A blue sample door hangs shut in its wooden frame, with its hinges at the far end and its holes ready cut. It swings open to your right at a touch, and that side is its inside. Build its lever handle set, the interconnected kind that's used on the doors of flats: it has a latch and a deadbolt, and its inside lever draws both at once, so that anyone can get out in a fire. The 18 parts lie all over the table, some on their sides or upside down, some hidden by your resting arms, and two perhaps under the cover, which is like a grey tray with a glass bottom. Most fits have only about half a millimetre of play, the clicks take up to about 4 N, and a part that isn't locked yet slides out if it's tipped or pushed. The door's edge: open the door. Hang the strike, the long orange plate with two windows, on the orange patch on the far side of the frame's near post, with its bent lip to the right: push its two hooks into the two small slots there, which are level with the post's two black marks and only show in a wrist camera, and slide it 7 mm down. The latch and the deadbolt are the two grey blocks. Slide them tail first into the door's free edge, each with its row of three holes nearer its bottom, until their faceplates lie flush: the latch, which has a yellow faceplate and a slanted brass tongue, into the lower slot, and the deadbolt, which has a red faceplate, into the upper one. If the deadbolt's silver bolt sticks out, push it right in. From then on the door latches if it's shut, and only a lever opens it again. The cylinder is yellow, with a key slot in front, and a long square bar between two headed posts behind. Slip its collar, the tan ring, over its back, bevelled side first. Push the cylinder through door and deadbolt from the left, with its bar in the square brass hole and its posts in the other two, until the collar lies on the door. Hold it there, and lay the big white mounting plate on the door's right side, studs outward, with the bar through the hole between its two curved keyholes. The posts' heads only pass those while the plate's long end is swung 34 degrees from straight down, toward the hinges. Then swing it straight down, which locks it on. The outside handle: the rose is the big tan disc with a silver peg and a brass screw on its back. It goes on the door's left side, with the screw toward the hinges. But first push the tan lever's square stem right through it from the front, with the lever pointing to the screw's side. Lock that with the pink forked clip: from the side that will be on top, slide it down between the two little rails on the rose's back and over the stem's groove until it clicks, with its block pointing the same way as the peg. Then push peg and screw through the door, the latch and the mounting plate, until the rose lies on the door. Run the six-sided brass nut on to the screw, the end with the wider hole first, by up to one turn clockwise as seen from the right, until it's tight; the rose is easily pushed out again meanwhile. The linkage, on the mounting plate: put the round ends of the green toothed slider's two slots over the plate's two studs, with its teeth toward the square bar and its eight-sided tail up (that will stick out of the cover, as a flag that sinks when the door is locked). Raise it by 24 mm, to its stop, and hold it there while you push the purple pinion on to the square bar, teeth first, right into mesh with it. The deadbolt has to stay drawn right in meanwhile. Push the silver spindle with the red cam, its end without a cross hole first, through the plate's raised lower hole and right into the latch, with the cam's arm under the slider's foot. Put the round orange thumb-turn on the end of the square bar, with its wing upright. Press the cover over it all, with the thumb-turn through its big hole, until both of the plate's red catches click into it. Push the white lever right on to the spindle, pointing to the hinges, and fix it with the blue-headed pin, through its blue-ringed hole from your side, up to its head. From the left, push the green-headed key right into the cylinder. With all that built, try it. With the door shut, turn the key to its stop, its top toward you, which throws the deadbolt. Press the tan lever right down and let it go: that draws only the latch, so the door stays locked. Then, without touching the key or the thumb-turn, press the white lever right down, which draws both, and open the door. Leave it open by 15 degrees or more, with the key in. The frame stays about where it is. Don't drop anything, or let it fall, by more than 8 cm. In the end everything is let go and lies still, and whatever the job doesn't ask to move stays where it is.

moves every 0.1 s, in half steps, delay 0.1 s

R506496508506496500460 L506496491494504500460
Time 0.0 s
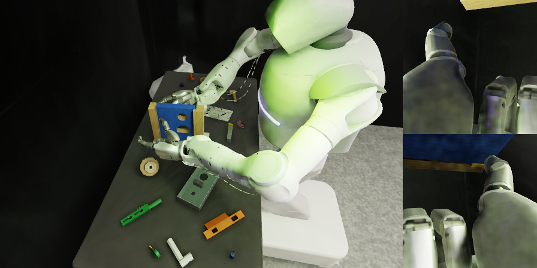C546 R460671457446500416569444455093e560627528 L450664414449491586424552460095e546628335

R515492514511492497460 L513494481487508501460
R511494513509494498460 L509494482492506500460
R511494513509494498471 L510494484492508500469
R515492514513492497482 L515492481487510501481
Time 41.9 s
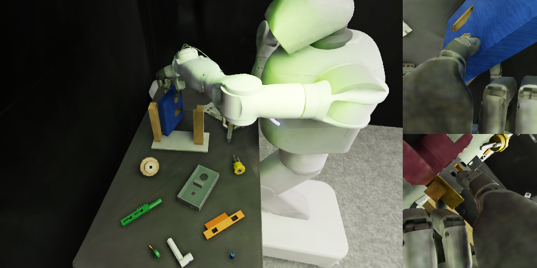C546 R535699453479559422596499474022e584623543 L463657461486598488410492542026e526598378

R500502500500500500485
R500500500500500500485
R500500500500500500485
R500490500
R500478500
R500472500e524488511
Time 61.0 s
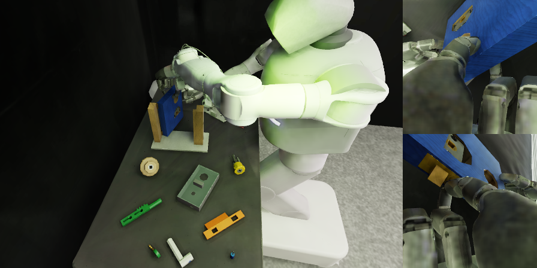C546 R472682482445519419582498443000e583642530 L463657461486598488409492542026e526598378

R504502507
R504500507
R504500507
R504500507e514510495
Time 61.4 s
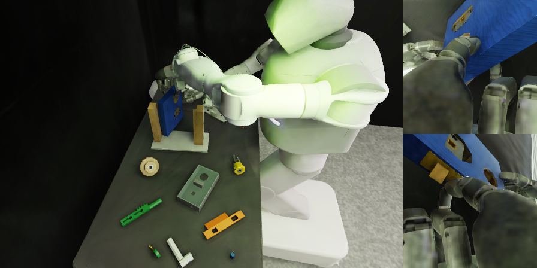C546 R473682483445519419582498443000e584642530 L463657461486598488409492542026e526598378

R504500507e516512494
R505502505
R502500507
R502500507
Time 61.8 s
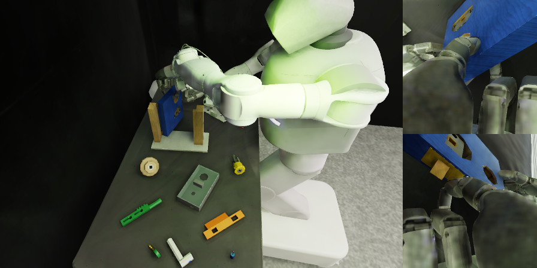C546 R474682485445519419582498443000e586643530 L463657461486598488409492542026e526598378

R502500507
R504502507
R503502505e509508496
Re510508494
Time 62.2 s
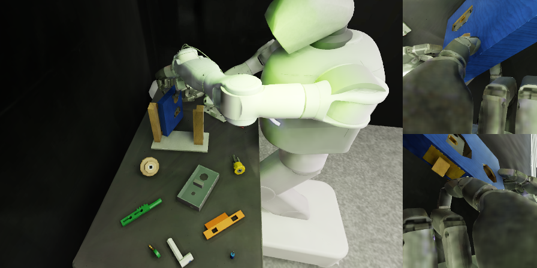C546 R474682486445519419582499443000e587643530 L463657461486598488409492542026e526598378

hold
hold
hold
R506500510501502498540
R511500521501502498540
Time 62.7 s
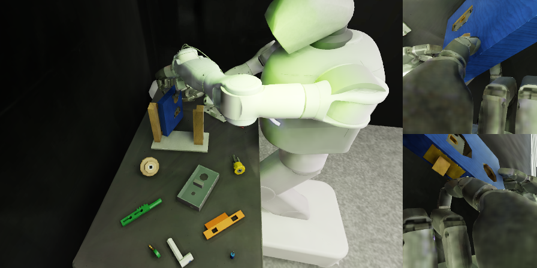C546 R474682486445519419582498443000e587644530 L463657461486598488409492542026e526598378

R511500528500502500525
R509498519
R512496518501506498500
R515494521501510496500e528496510
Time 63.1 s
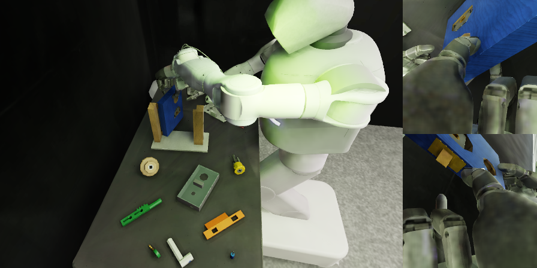C546 R477682491443520420581498442037e590642532 L463657461486598488409492542026e526598378

R516496525503512495500e532496511
R517496523503512495500
R512496518503508497500
R512496518501508496500
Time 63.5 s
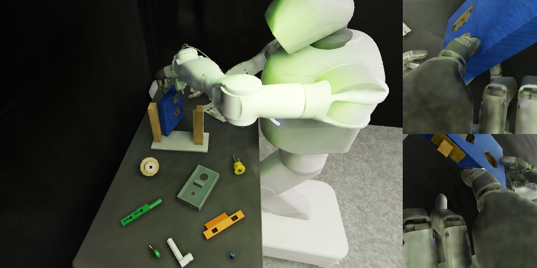C546 R480681495438523425577497436037e595641534 L463657461486598488409492542026e526598378

R515496523502512494500
R516496525503514495500
R517496523503512495500
R517496523503512495500
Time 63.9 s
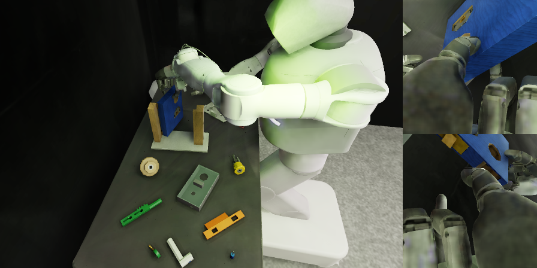C546 R482680499433526430571495430037e599638537 L463657461486598488409492542026e526598378

R510498515503508497500
R510500515501508496500
R515500521502510494500
R519502524504512493500
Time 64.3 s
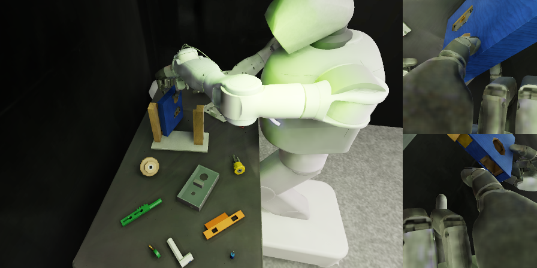C546 R486679503429530436565494425037e602634540 L463657461486598488409492542026e526598378

R519502524504512493500
R517502523504512493500
R510500515503506495500
R510502515501506496500
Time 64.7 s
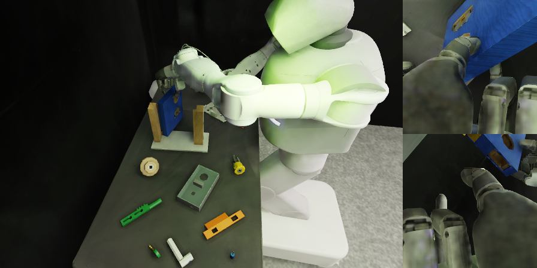C546 R489680508426536443559493419037e604630542 L463657461486598488409492542026e526598378

R515504521502510494500e515492504
R519504524504512493500
R519504522504510493500
R517504521504510493500
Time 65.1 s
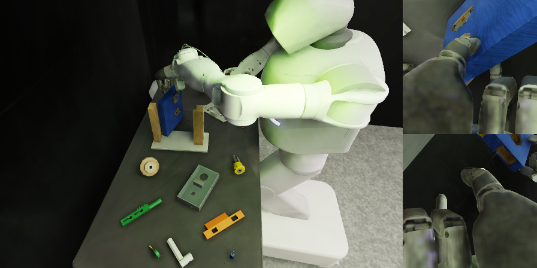C546 R492680511424539448553492416037e606627543 L463657461486598488409492542026e526598378

R510502515503508495500
R510502515503508495500
R516506519504510493500e516494500
R519506522504510493500e518496501
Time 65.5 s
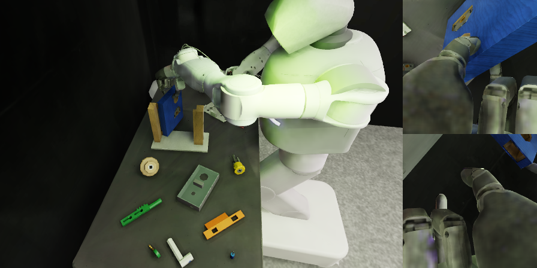C546 R495681516422545455547493412037e607624545 L463657461486598488409492542026e526598378

R519508522502510492500
R517506523504510493500
R512504516503506495500
R513504514502506494500
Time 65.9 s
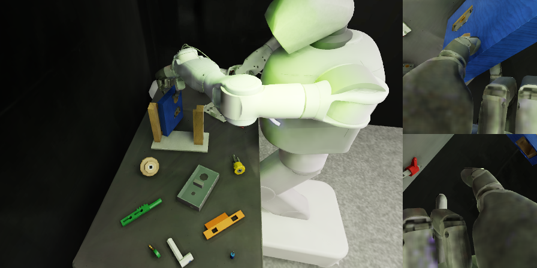C546 R499682520422550462540492409037e610622546 L463657461486598488409492542026e526598378

R516506519502510492500e517500498
R517508521504510493500e519502497
R520512520504510493500
R517508521504510493500
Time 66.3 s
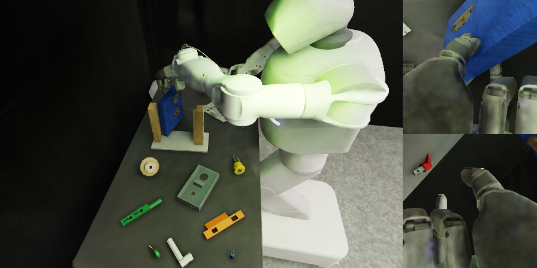C546 R502684524422554468533492406037e612620546 L463657461486598488409492542026e526598378

R512504516503506495500
R512506516504506493500e518506494
R516510519504508491500e523512492
R520514518503510490500
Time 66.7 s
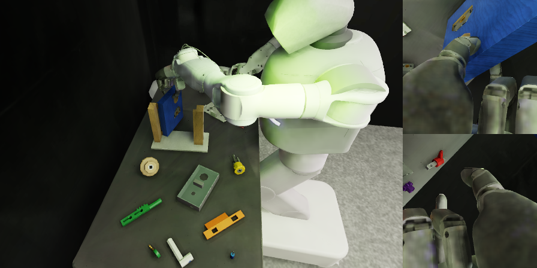C546 R505685528424559474528494404037e613619546 L463657461486598488409492542026e526598378

R516512519504510493500
R516510519504508493500
R512508516503506495500e516506494
R511508513503506495500e521514489
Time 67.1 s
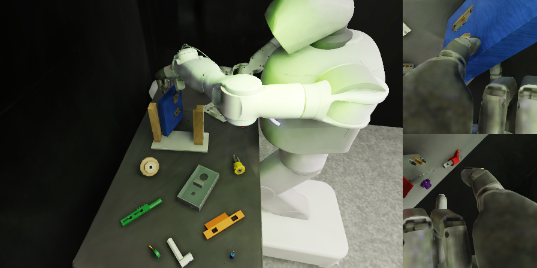C546 R508687531426564480522495403037e614618547 L463657461486598488409492542026e526598378

R515510514502506494500
R511508513503506495500
R510508511503506495500e515514490
R508506508501504496500e523520485
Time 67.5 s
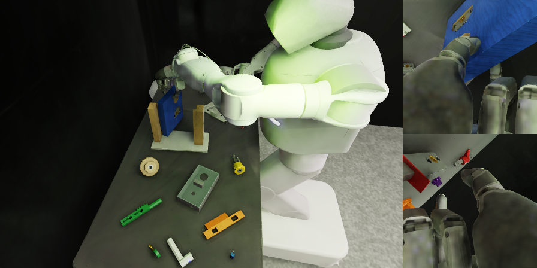C546 R511689534428568486517497401037e617620545 L463657461486598488409492542026e526598378

R510508509501504496500
R508506508503504497500
R506504508e518518486
R504504507501502496500e526524480
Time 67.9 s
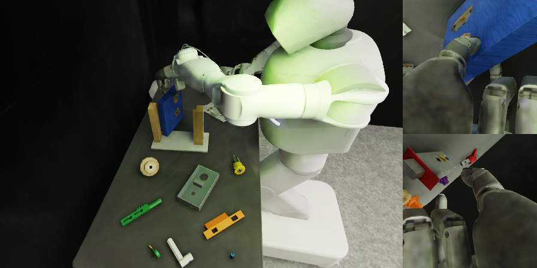C546 R512690536429570489514498401037e620622544 L463657461486598488409492542026e526598378

R507506504
R505502503501502498500
R503502503e517520484
R503502505502502499500e523526477
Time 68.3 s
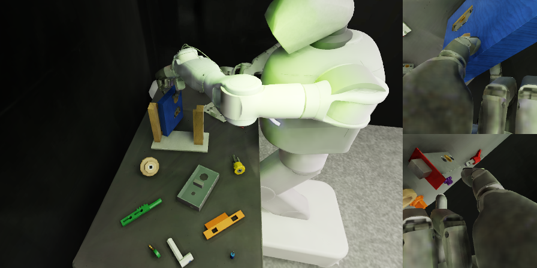C546 R513691537431571490513498401037e623625541 L463657461486598488409492542026e526598378

R507506506501504498500
R505504505501504498500
R505504505
R505504505501502498500e532542459
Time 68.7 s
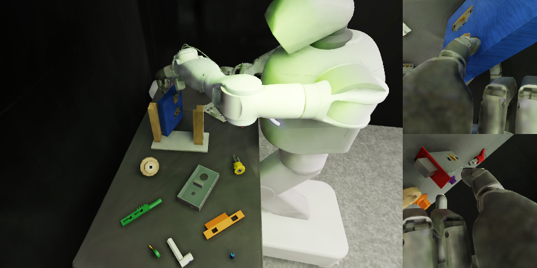C546 R514692538431572492511499401037e627629538 L463657461486598488409492542026e526598378

R505504505501502496500e542560437
R507506504
R503502503501504498500
R503502503e514530464
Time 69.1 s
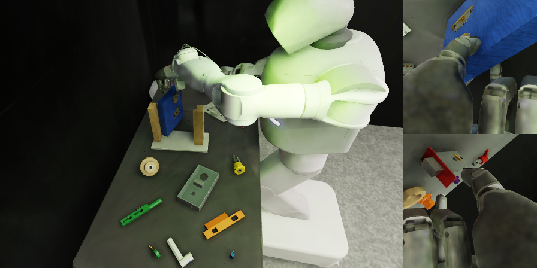C546 R515693539433574493509500400037e632636530 L463657461486598488409492542026e526598378

R504502501e505510489
R499500502
hold
hold
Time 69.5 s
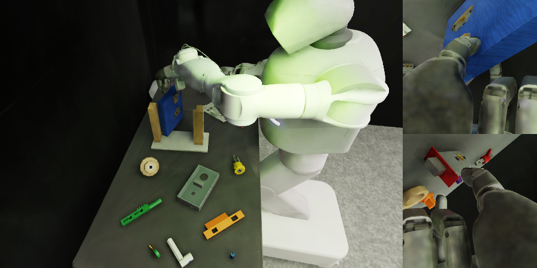C546 R515693540433574494508500400037e633639526 L463657461486598488409492542026e526598378

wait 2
R492508498
R485518496
R488512497
R488510497e496530470
R483516495e491538463
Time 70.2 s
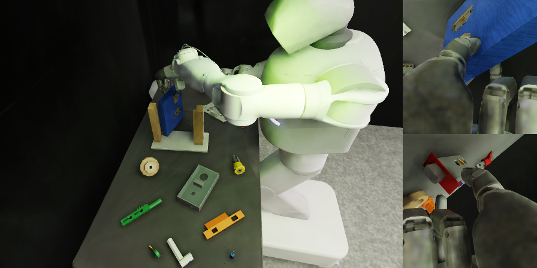C546 R513695539433574494508499400037e631641526 L463657461486598488409492542026e526598378

R488514497
R488512497
R486514496
R486510496e492528467
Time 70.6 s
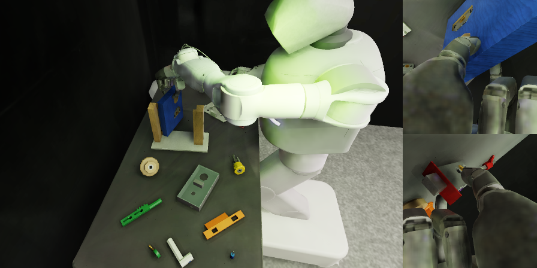C546 R510699539433574494508499400037e629647520 L463657461486598488409492542026e526598378

R494504498502498501461e500522469
R500502500500500500461
R499500502500500500486
R500500500500500500486
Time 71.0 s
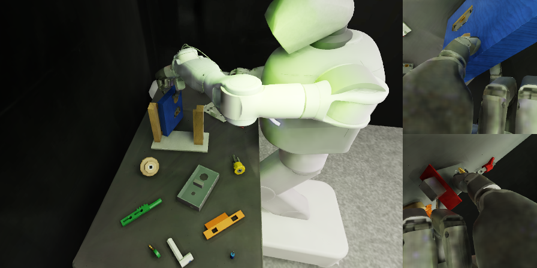C546 R509700538433574494509500400017e629650517 L463657461486598488409492542026e526598378

R500500500500500500486
R500490500
R500478500
R500472500
R502472501e509512473
R502474501e510518463
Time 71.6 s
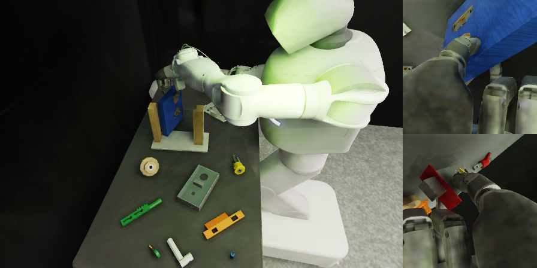C546 R509695538433574494509500400017e629649517 L463657461486598488409492542026e526598378

R500476500
R499474502
R500484500e503508482
R500496500e501510480
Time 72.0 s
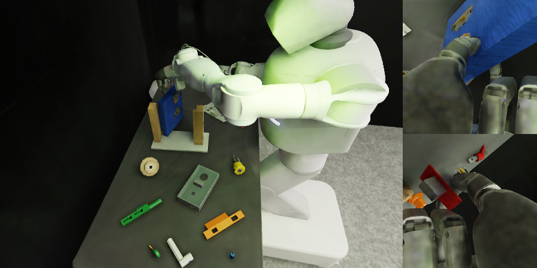C546 R509690538433574494509500400017e631651513 L463657461486598488409492542026e526598378

hold
hold
hold
R497488495500496500490
R494478492500494500490
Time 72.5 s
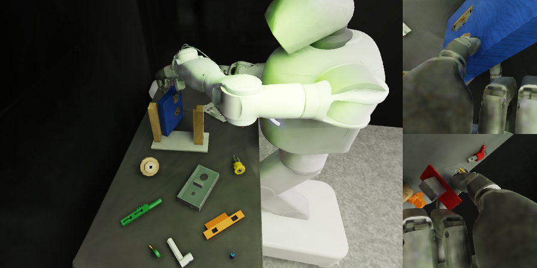C546 R509689538433574493509500400017e631652511 L463657461486598488409492542026e526598378

R494480492499494502490e498512475
R493486488499492502490e497518466
R489488480498488501490
R485488479499486502490
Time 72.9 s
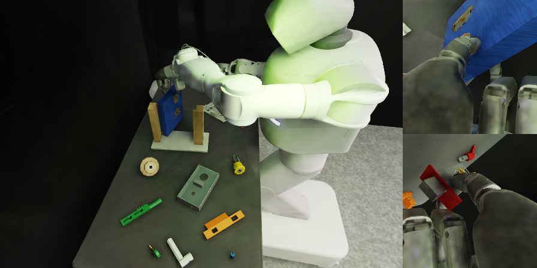C546 R507686536433574489516499401017e630654508 L463657461486598488409492542026e526598378

R485488479499486502490e491510487
R485486479499486502490e491512481
R487486480499488502490
R487486480499486502490
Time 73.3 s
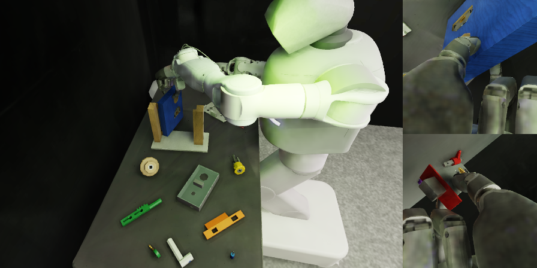C546 R504683531434573482526499403017e629655506 L463657461486598488409492542026e526598378

R485488479498486501490
R484488481498486501490e487508493
R487488480499486502490e489510489
R487488480499488502490
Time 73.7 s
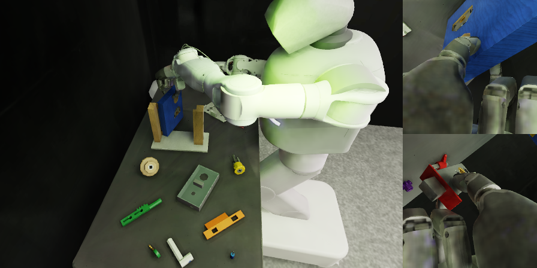C546 R501681527435572474536499407017e627656507 L463657461486598488409492542026e526598378

R485486479499486502490
R485486479498486501490
R486488482498488501490
R487488480499486502490
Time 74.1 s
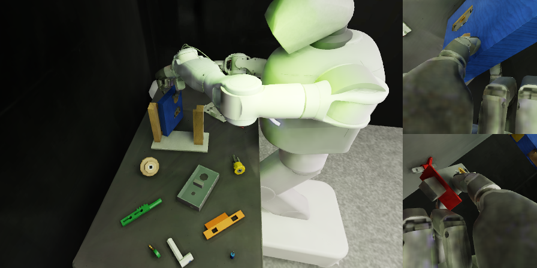C546 R498678523437571467545498411017e625656508 L463657461486598488409492542026e526598378

R485488477499486502490e485504502
R485488479498486501490e484506500
R485488479498486501490
R486486482499486502490
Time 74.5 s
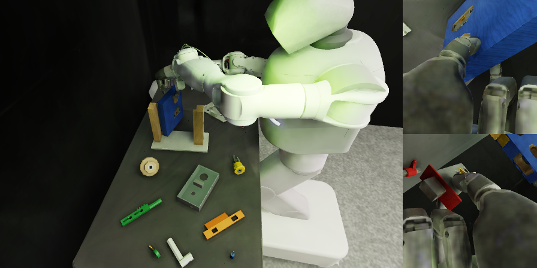C546 R495676518440570460554498416017e622656510 L463657461486598488409492542026e526598378

R487488480499486502490
R487488480499486502490
R485486479499486502490
R485486479498486501490
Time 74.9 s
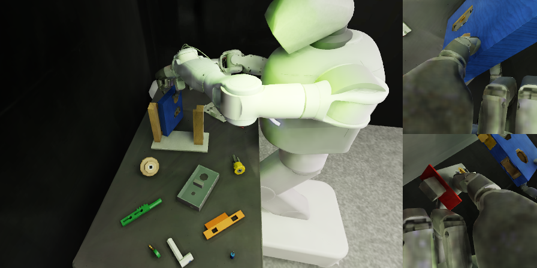C546 R492673514444569454562499422017e619656512 L463657461486598488409492542026e526598378

R487488480498488501490
R487488480499488502490
R487488480499486502490
R485486479498486501490
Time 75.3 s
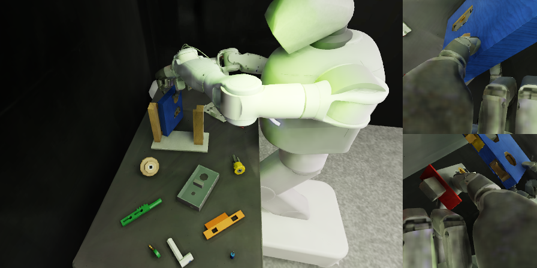C546 R489670510448568448570499428017e615655515 L463657461486598488409492542026e526598378

R485486479498486501490
R487488480499486502490
R486488482499486502490
R488488482499488502490
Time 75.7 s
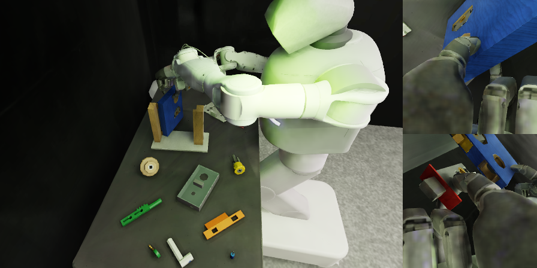C546 R486668506453567442577499436017e611655517 L463657461486598488409492542026e526598378

R488488484499490502490
R490490485498490499490
R491492485498490499490
R491492487499492502490
